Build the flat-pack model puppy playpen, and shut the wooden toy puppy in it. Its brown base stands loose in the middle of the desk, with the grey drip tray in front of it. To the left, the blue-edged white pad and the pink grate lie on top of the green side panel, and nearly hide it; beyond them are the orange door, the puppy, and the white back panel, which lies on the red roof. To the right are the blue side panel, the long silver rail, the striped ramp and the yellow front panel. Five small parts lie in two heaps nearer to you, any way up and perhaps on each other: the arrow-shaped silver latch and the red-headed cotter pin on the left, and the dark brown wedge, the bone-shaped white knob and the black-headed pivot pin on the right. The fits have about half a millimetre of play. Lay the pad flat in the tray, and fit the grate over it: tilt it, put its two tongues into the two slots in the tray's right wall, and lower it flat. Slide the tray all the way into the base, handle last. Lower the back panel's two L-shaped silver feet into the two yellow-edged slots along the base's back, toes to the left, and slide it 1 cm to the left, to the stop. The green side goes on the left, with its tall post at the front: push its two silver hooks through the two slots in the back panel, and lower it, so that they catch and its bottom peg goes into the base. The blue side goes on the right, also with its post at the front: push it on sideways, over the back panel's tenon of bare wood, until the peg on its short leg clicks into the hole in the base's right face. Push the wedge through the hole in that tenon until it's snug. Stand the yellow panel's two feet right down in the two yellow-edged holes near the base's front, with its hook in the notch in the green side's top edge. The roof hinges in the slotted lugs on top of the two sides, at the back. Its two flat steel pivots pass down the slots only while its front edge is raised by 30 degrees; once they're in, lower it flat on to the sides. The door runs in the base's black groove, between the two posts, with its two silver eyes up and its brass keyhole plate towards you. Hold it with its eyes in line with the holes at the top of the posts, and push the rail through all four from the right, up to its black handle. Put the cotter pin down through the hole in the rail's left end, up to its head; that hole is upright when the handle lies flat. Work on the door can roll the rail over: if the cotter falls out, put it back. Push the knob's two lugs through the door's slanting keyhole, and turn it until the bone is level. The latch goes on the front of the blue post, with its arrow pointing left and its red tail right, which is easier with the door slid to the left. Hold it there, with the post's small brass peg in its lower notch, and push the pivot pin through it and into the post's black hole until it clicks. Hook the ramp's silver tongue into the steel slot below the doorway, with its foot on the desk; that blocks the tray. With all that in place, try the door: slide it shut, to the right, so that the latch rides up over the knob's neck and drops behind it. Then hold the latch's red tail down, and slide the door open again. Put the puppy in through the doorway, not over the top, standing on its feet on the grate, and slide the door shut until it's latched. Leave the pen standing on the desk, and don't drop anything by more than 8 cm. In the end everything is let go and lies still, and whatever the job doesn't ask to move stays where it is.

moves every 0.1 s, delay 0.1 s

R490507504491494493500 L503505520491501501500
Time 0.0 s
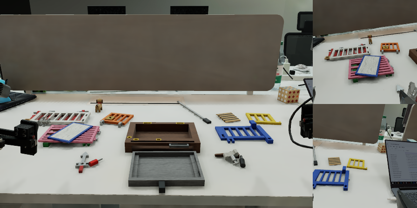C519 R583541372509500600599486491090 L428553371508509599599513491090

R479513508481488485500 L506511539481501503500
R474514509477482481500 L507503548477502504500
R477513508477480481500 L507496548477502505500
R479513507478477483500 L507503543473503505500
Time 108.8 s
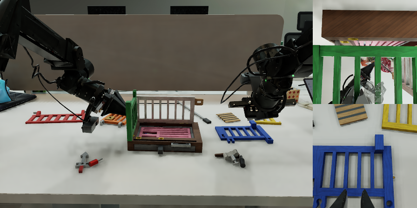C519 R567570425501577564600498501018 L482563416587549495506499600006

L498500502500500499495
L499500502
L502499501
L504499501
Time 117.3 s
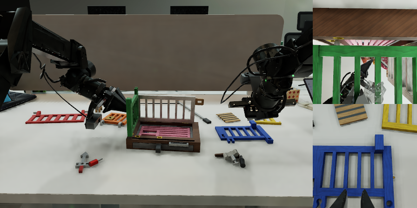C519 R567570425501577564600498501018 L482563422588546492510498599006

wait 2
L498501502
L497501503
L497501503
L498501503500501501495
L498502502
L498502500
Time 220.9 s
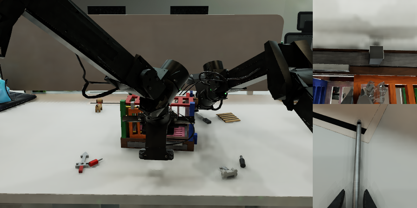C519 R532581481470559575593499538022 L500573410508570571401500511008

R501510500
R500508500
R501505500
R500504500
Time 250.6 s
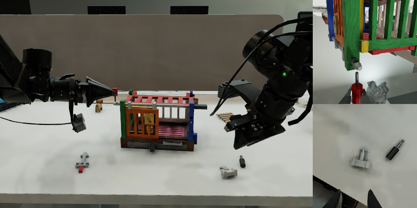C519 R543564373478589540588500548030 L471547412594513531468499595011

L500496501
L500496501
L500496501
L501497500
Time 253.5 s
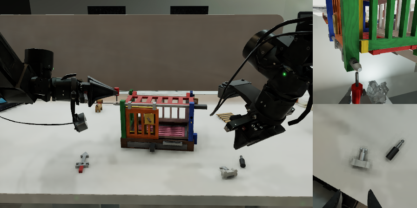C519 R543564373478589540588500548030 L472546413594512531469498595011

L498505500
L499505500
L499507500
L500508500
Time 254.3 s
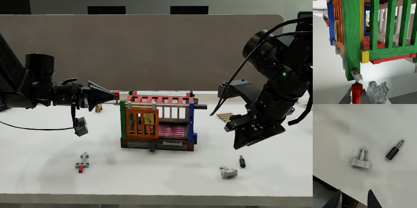C519 R543564373478589540588500548030 L472549413594512530469499595011

L499507500
L499504500
L499503499
L499503499
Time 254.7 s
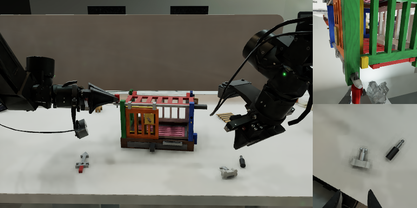C519 R543564373478589540588500548030 L472551413594512530470499595011

L500503500
L499503500
L499502500
hold
hold
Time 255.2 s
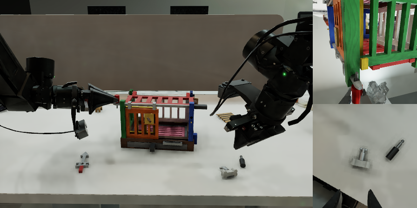C519 R543564373478589540588500548030 L472551413594512530469499595011

R499513499509505502507
R498525499518511504507
R497530501523516508510
R496526506525518512507
R497512507517512510500
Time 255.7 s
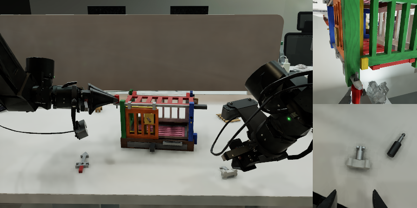C519 R543573371480581555592495539039 L472551413595512530470499595011

R498499507509507506500
R498494506504503503500
hold
hold
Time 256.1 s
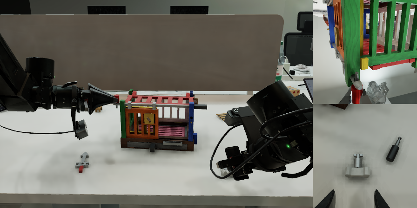C519 R542576372480570568596499529043 L472551413595512530470499595011

hold
hold
hold
hold
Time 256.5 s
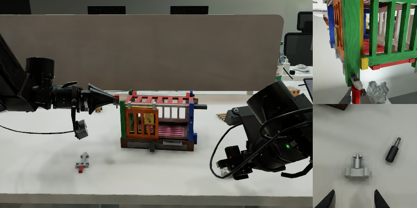C519 R542575372480570569596499529043 L472551413595512530470499595011

R498510509 L500501500500500500514
R495519518500500501500 L500501500500499501511
R494518520 L492497497500499501508
R492512518501499503500 L485489495
R493507514 L479490489509500504500
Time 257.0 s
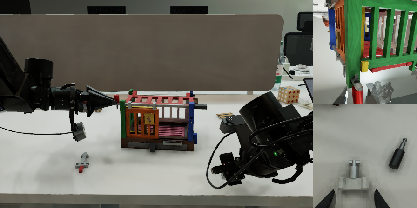C519 R541582377481571568596499527043 L469552412594514532468501595021

R495505510 L479495483515500508500
R496500506 L484503481523500516500
R498500502 L489507482529499521500
L492510484531500525500
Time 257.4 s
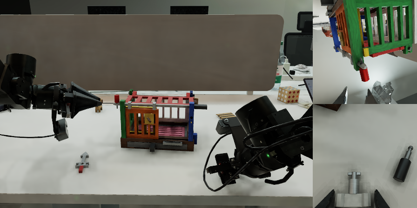C519 R540584380480570569596500527043 L462551406591520537467480592021

L493510487531502527500
R499500500500499500460 L493509488530504529500
R499501500500499500460 L493509488529506530500
R499501499499499500466 L493509489527508530500
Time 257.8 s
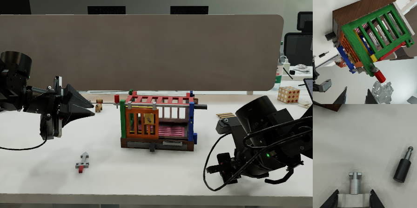C519 R540584381480569569596500528035 L459555400582536545482442579021

R499500499499499500466 L493508490526510531500
R500501499499499499466 L493508490524511531505
L493508490523513532505
L493508490521515532500
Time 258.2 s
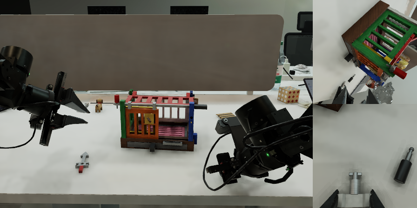C519 R540584381480570569596500528035 L458559396572550548512423562023

L493507490520516532500
L493506491519517532500
L493505492518519532500
L492505492516520532500
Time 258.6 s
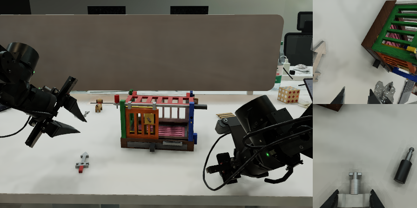C519 R540584381480570569596500528035 L455563391557566549552425540025

L492504492515521532500
L492504491514522532500
L492505491512523532500
L491505491510524531500
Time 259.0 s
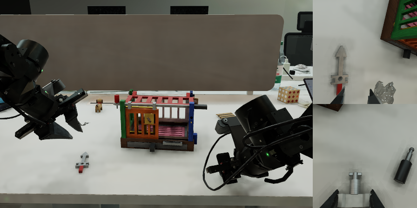C519 R540584381480570569596500528035 L452567386539580546587452509025

L490505490509525531500
L489507488508526530505
L488508487507527530505
L491506491504517520500
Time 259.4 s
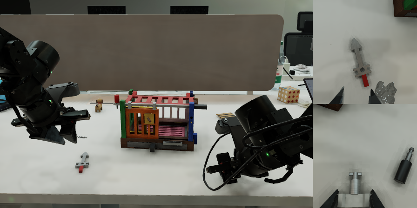C519 R540584381480570569596500528035 L449570382523587544597483482027

L496501497502508510500
L499497501502503503500
L500497502
L501497502
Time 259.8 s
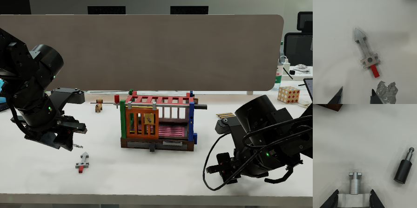C519 R540584381480570569596500528035 L447572379514589543595500468030

L501497502
L501497502
L501497502
L501498502
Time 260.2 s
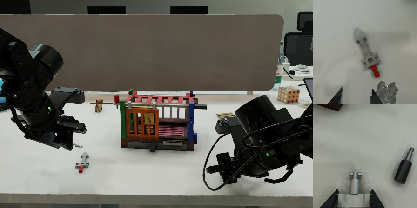C519 R540584381480570569596500528035 L447572379514589543594501467030

L500498501
hold
hold
hold
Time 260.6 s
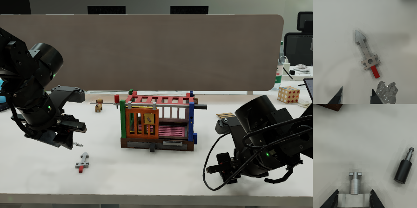C519 R540584381480570569596500528035 L447572380514589544594501467030

hold
R499488500500501501490
R498475500
R478468509504506509490
R459468516507510517490
R449472520508515527490
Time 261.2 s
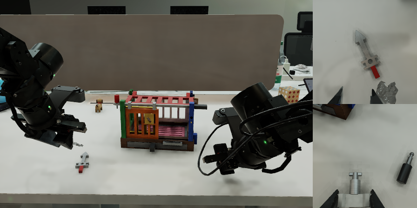C519 R538579380479571568596501528035 L447572380514589544594501467030

R448471523509519534490
R449471524508520538490
R450470523507519540490
R452470522506517541490
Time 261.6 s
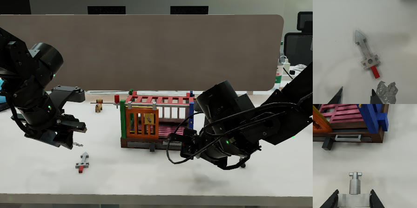C519 R520575384472560574595531511035 L447572380514589544594501467030

R452470520505515540490
R456471519504512536490
R459472517503510532490
R469477518503508523490
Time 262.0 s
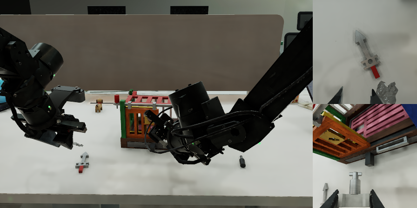C519 R503571389463546581574567496035 L447572380514589544594501467030

R477481518503506517490
R489486518503504511490
R495488517503502508490
R498490516503501506490
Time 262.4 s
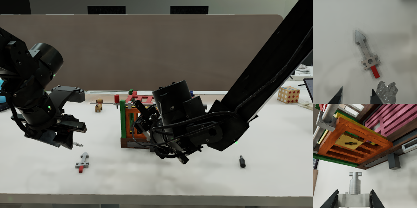C519 R494569394460540583560579491035 L447572380514589544594501467030

R498490515504501505490
R497491515504501504490
R497490515504501504490
R497489511504500504490
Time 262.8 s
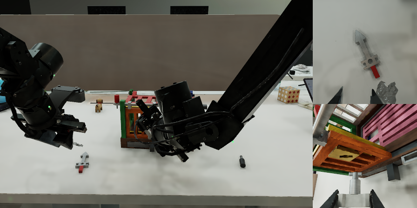C519 R495570399461540583560580490035 L447572380514589544594501467030

R497488507504500504490
R496487505504500504490
R497487504503501504490
R497487504503501504490
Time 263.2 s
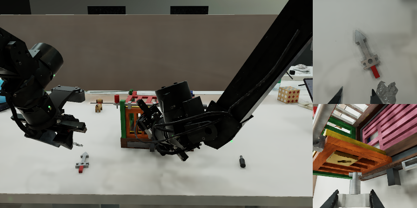C519 R495570400460539583560580491035 L447572380514589544594501467030

R497487504503501504490
R498489503503501504490
R499492502502501503490
R500495501
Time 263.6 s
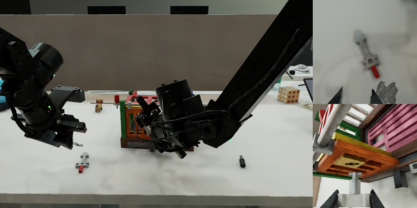C519 R494569401460537584558581492035 L447572380514589544594501467030

R500498500
hold
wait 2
R501498502502501500490
R503497503504503499490
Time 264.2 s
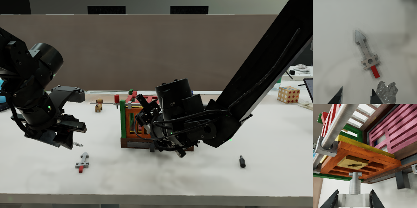C519 R494567401460536584556582492035 L447572380514589544594501467030

R503498502504502499490
R502502501
R501505500
R501506500
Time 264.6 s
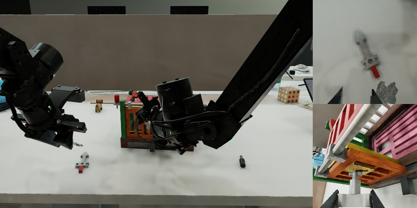C519 R494565402461532587555583494035 L447572380514589544594501467030

R501506499
R501506499
R501504500
R500502500
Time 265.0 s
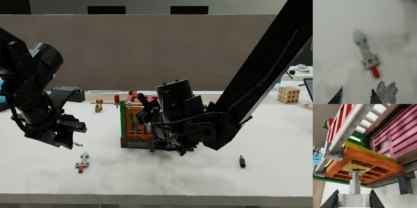C519 R495566402462532587556583494035 L447572380514589544594501467030

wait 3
R500501500
hold
R501501502
R501501504
R500500504
R499498502
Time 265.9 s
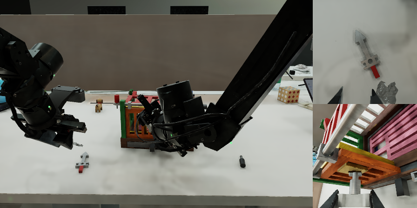C519 R495567402462533586557582494035 L447572380514589544594501467030

R498498501
R499499501
R499500501
R500500501
R500499502
R499498502
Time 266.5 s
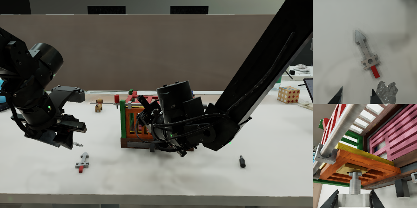C519 R495568403462533586557582494035 L447572380514589544594501467030

R498498501
R498497501
R499498501
R501500501
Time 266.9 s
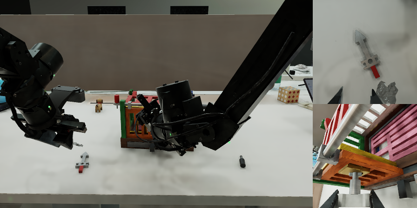C519 R494567403461533586557582494035 L447572380514589544594501467030

R501501501
R501502501
R500501502
R500499502
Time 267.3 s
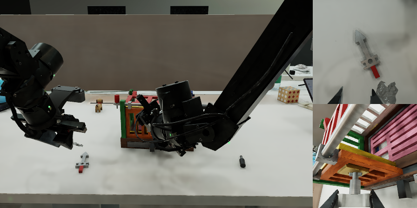C519 R494568403461533586557582494035 L447572380514589544594501467030

hold
hold
R501500503
R501500505
R501500505
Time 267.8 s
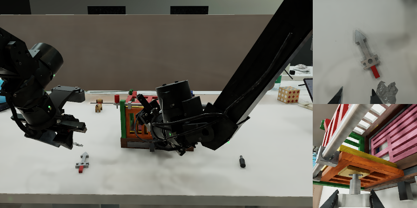C519 R494567404462532586557582494035 L447572380514589544594501467030

R501500505
R500500503
hold
hold
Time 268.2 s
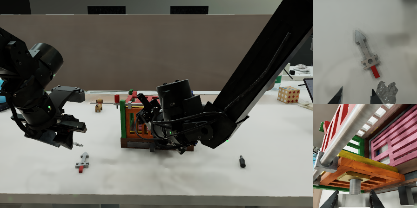C519 R494567405461532586557582494035 L447572380514589544594501467030

hold
R501501501499501493490
R501501501498501486490
R502501501497502481490
R501501500497501481490
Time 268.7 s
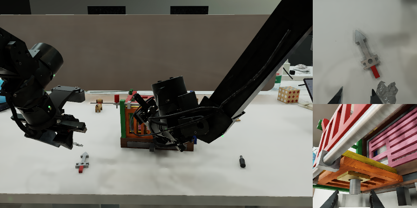C519 R494567405466537586565576493035 L447572380514589544594501467030

R502501499497500481490
R502501499497500481490
R502501499497500481490
R503501500497501481490
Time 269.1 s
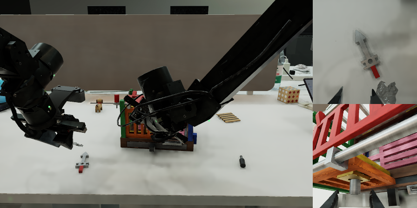C519 R494566405476546585581558491035 L447572380514589544594501467030

R503501500498501480490
R503501500498501480490
R503501500498501481490
R503501500497501481490
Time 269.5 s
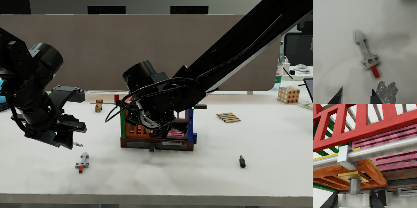C519 R494566405487552584591540490035 L447572380514589544594501467030

R503500500497501481490
R503500500497501481490
R503500500499501488490
R503500500500501495490
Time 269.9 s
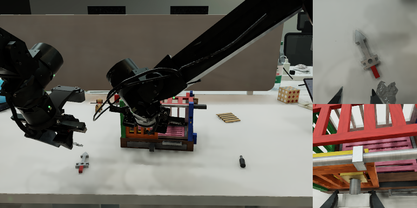C519 R494565405501556583598515489035 L447572380514589544594501467030

R502500500
R502500501
R502500500
R502500500
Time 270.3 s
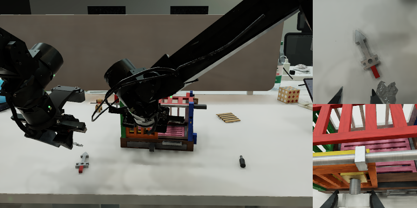C519 R494565405502557582599513489035 L447572380514589544594501467030

R502500501
R502500501
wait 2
R501499500500500499514 L500500501
R501499500500500499511
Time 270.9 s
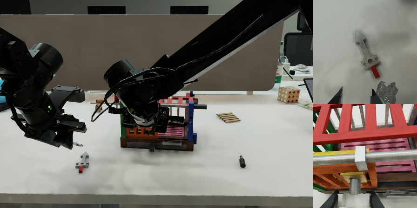C519 R495565405502556583599512489035 L447572380514589544594501467030

R501494492500500500509
R499490484
R510489474497498499500
R523490471495497497500
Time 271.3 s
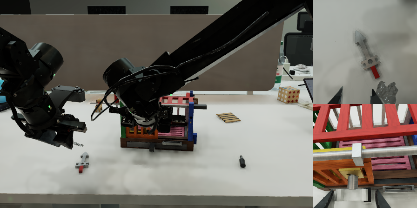C519 R496563402504557582599511488045 L447571380514589544594501467030

R540499474489494493500 L505503509490492499495
R547506478484491491500 L510505517480484499495
R552510480481487490494 L510506517475478501493
R552511479479485491494 L507506511473476503495
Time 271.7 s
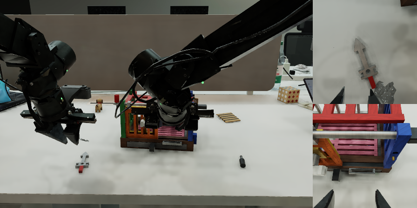C519 R509562395504564576600502492045 L449572384512593535597497474026

R550511478480483494494 L505507511474476506492
R550512477480481496500 L506507512474475507494
R549512477483481499495 L502505504483484506500
R548511477485480501500 L497502495491492504500
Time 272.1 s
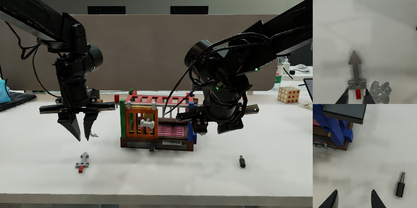C519 R531565390500580560599493508037 L454573393504600507600496503017

R547510478488482502495 L496499493496497502500
R546510478491483504500 L497500497
R526507485494488503500 L497501497
R504503492497492502500 L498501497
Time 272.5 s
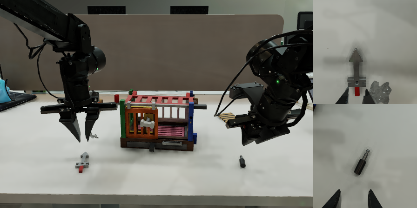C519 R554568384490589545596497527031 L454573393502600500600498510017

R493501496499495502500 L498501498
R494501497499497502500 L498501498
R495501497499498502500
R495501497499498502500
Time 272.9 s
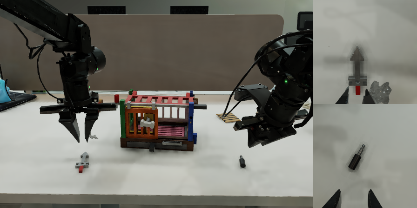C519 R555569384489589544595497530031 L454573392501600499599499510017

R496501498
R498500498
hold
hold
